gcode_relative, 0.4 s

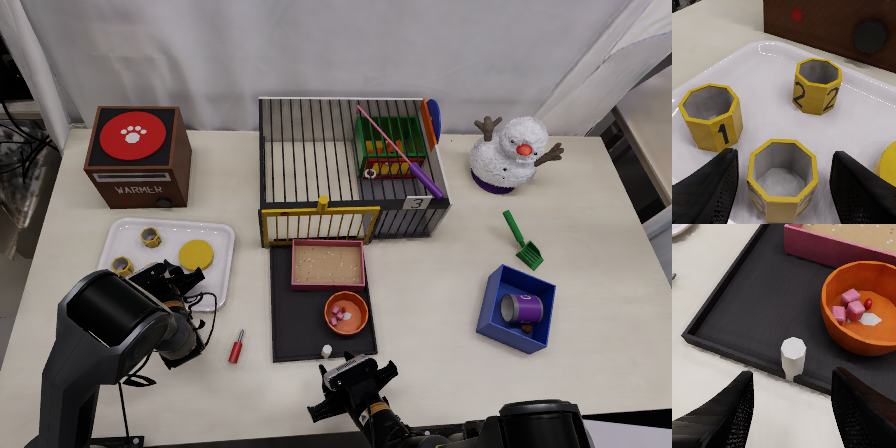R 153 -88 64, 69 33 -64, 44 -90 0, 44. L 346 273 29, 76 44 -47, 51 -86 1, 51. Camera 3 3 867, 48 -11 -87, -3 -99 10

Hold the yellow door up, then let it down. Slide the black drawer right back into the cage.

T1 G91 G1 X0.0 Y0.0 Z0.0 A0.0 B0.0 C0.0 S43.5
T2 G91 G1 X-1.1 Y0.1 Z0.8 A0.0 B0.0 C0.0 S52.2
